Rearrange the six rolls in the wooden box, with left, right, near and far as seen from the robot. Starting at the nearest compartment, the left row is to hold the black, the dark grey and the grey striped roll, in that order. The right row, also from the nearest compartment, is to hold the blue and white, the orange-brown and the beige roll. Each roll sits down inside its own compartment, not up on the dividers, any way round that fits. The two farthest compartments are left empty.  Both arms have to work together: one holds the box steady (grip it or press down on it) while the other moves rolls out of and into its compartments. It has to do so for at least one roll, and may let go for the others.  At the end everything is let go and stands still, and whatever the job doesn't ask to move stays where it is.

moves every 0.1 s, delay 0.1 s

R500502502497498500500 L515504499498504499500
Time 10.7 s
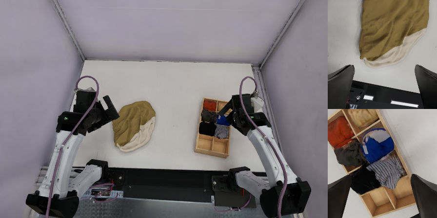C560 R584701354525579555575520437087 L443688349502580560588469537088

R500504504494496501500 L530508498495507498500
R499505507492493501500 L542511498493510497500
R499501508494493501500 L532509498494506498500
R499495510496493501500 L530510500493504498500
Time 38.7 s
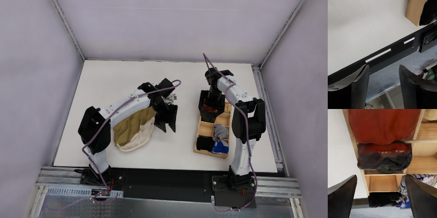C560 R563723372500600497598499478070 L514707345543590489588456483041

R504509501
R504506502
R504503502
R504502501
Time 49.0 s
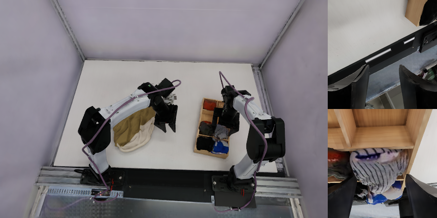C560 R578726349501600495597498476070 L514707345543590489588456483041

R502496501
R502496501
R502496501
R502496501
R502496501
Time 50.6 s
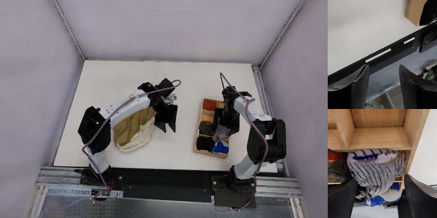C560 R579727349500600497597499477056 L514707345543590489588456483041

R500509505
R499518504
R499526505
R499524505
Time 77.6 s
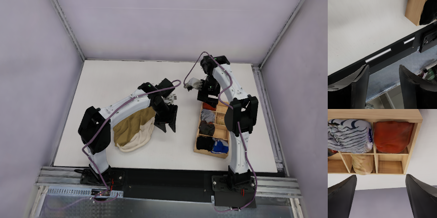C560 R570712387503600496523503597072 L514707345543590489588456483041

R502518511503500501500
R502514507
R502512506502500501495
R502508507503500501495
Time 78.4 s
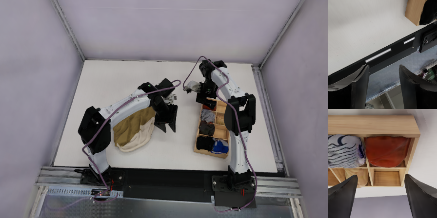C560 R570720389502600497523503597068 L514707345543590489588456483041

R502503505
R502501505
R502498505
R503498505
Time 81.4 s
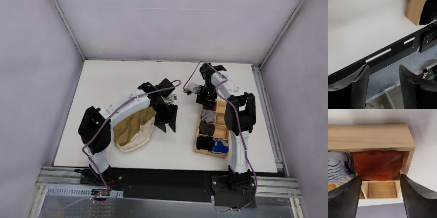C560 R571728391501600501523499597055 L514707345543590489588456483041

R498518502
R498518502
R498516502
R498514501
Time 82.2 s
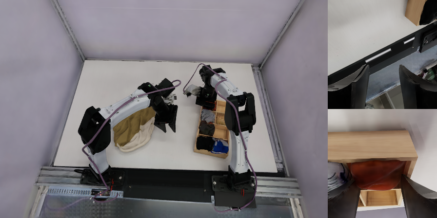C560 R570731392501600502523498597055 L514707345543590489588456483041

R498505500
R498505500
R498505500
R498505500
R498505500
R498505500
R498505501
R499504500
R499503500
R500501501
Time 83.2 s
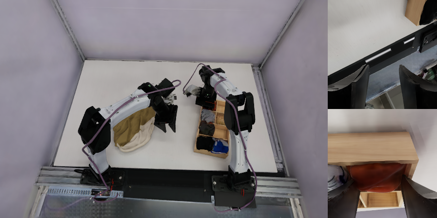C560 R570732392501600501524499597055 L514707345543590489588456483041

hold
hold
R500500501500499500460
R500500501500499500460
R500500501500499500460
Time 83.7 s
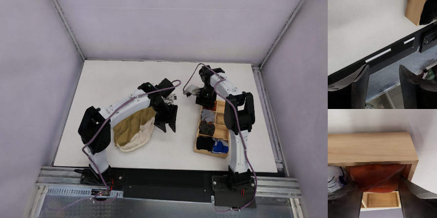C560 R570732392501600501524499597046 L514707345543590489588456483041

R500500500500499500460
R500500500500499500460
R500500500500499500460
R502492490495500499490
R505484480491500498490
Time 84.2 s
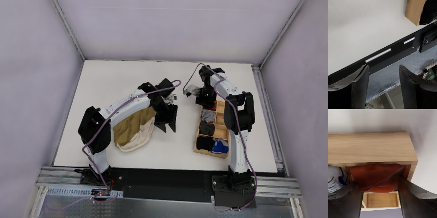C560 R570732392501600501524499597045 L514707345543590489588456483041

R505468480491500498490
R504454483493500499490
R503444487495499499490
R503440487496499499490
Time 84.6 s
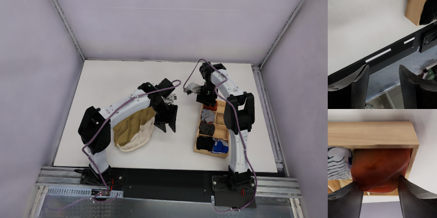C560 R570721391502600498524501597045 L514707345543590489588456483041

R503441484498499500490
R504444482501500500490
R508462466498500499490
R511472454
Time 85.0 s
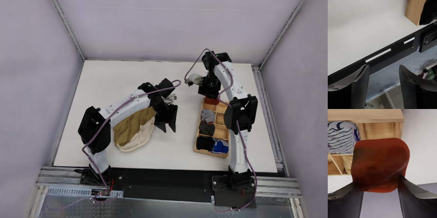C560 R570707391501600500524499597045 L514707345543590489588456483041

R513476448498500499490
R513477448500500500490
R512482452
R511489455501500501490
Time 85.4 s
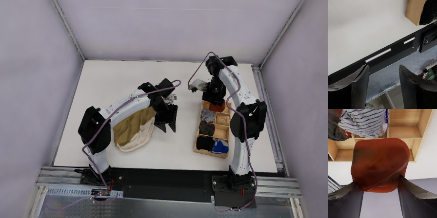C560 R574703374503600495524504597045 L514707345543590489588456483041

R511494456
R510497458504500501490
R509500458504500501490
R508505461505500502490
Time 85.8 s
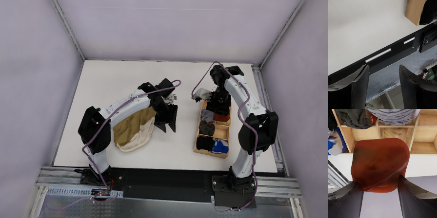C560 R577703360503600494524505597045 L514707345543590489588456483041

R508510467505500502490
R506514472505500501490
R504511481504500501490
R501512491504500501490
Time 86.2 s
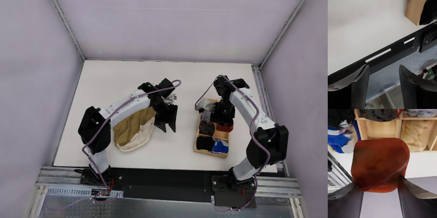C560 R580706351503600496524504597045 L514707345543590489588456483041

R500513497504500501490
R500515498
R500513497
R500510498
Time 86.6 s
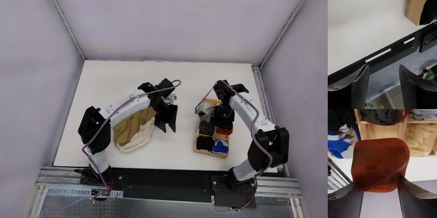C560 R580710350502600497524503597045 L514707345543590489588456483041

R500509497
R500508497
R500509496
R500507496
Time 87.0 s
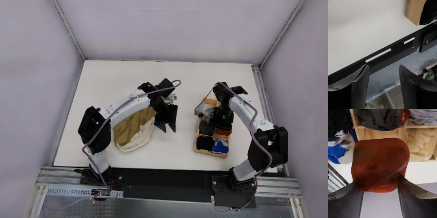C560 R580714351502600498524502597045 L514707345543590489588456483041

R500505495
R500502496
R500501495
R500501495
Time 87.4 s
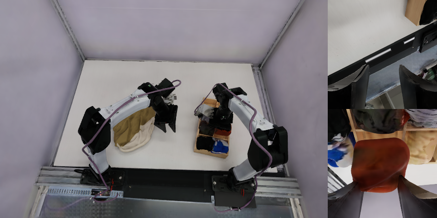C560 R580715351502600498524501597045 L514707345543590489588456483041

R500501494
R501499495
R500498497
R500498499
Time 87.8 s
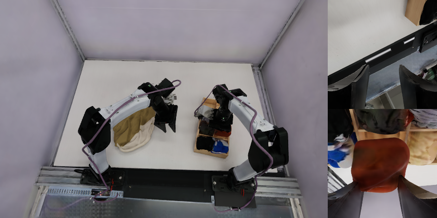C560 R580715350502600499524501597044 L514707345543590489588456483041

hold
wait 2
R500505502
R500509503501501501490
R500513504
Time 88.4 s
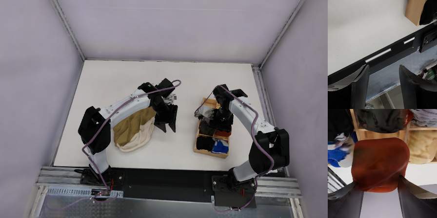C560 R580716350502600500524500597044 L514707345543590489588456483041

R499516505
R499522506
R498529506501500501490
R499534504
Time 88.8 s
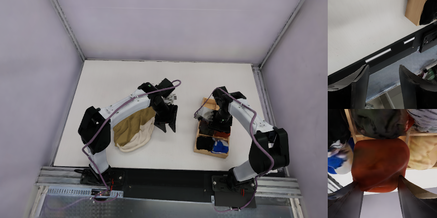C560 R580721350501600501524499597044 L514707345543590489588456483041

R499534504
R499525504500500500490
R499517504
R499510504499500500514
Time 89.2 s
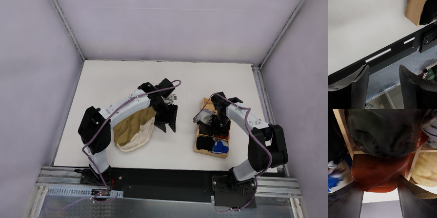C560 R580728349501600500524499597044 L514707345543590489588456483041

R500507503499500500513
R500506502498501500513
R500505501
R500505501
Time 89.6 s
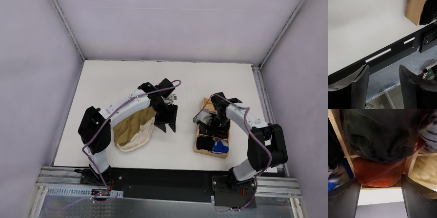C560 R580729350501600501524498597056 L514707345543590489588456483041

R500505501
R500504501
R500495498498500500500
R501486494497500500500
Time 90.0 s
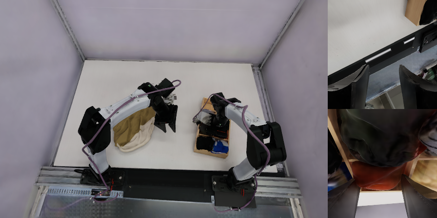C560 R580730350502600500524500597056 L514707345543590489588456483041

R501463492496500499500
R502442491496500499500
R513430491
R526428487499500500500
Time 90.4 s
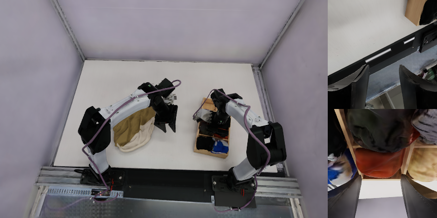C560 R579719352502600499524501597056 L514707345543590489588456483041

R540448480
R548467477497498500500
R547482478497496500500
R536488484498495500500
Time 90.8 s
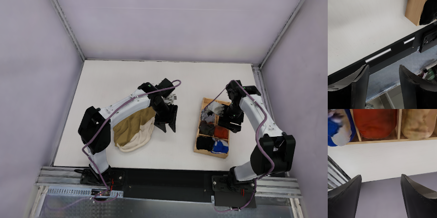C560 R593707348501600499529501596056 L514707345543590489588456483041

R529491488499494500531
R524492489499493500531
R523492490500494500521
R521492490500495500500
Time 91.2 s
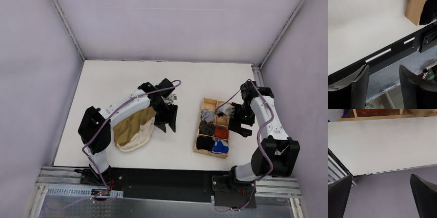C560 R601706346501600498528501596086 L514707345543590489588456483041

R516492491501495500500
R513493492500496500500
R511493492500496500500
R510493492500497500500
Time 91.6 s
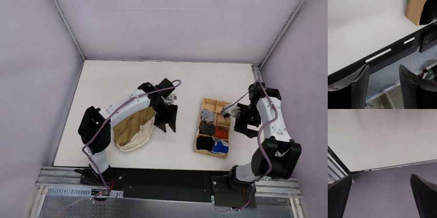C560 R606706345501600499526501596086 L514707345543590489588456483041

R509493493500497500500
R509492493501497500500
R507492494501497500500
R505492494
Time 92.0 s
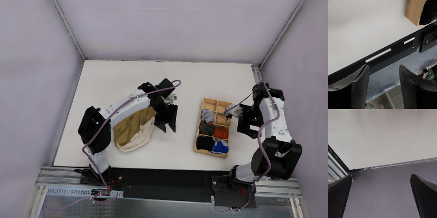C560 R609706344501600499526501597086 L514707345543590489588456483041

R502493495
R501493495
R501493495
R500493495
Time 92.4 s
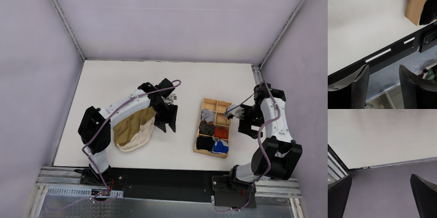C560 R609706344501600499525501597086 L514707345543590489588456483041

R500493495
R500495497
R500498498
hold
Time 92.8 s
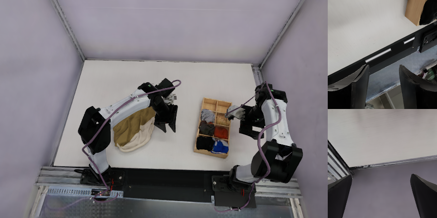C560 R609704343501600499523501597086 L514707345543590489588456483041

hold
R500499502
R500499502
R500500502
hold
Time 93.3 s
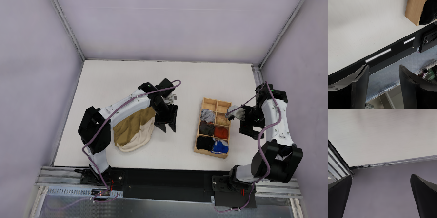C560 R609704343501600500523500597086 L514707345543590489588456483041

hold
hold
hold
hold
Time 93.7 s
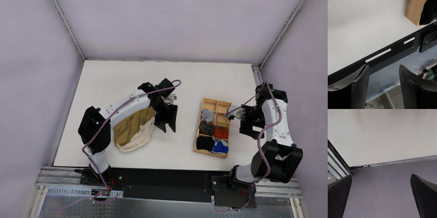C560 R609704343501600500523500597086 L514707345543590489588456483041

hold
hold
hold
hold
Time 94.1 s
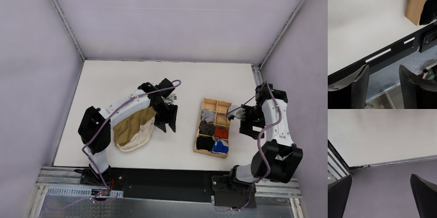C560 R609704343501600500523500597086 L514707345543590489588456483041

hold
hold
hold
hold
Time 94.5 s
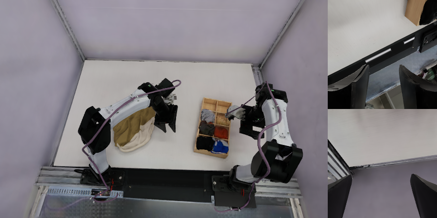C560 R609704343501600500523500597086 L514707345543590489588456483041

done
